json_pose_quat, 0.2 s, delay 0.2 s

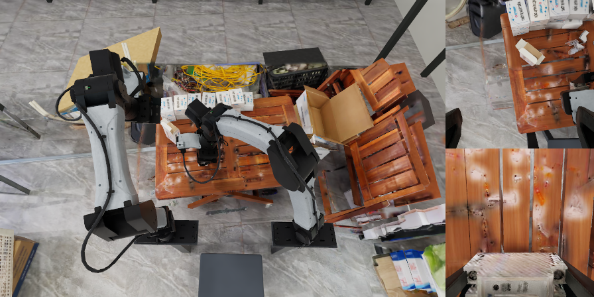R 253 123 79, -7 31 -95, 99 15 -2, 68. L 271 278 304, 44 0 -90, 0 -100 -1, 98. Camera -136 36 883, 46 1 -89, 2 -100 0
{"right": {"position": [0.253, 0.123, 0.079], "rotation": [0.127, -0.644, -0.748, -0.096], "gripper": 0.068}, "left": {"position": [0.271, 0.278, 0.304], "rotation": [0.003, -0.974, 0.002, -0.227], "gripper": 0.098}}

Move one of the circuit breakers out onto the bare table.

{"right": {"position": [0.258, 0.159, 0.055], "rotation": [0.126, -0.656, -0.736, -0.108], "gripper": 0.063}}
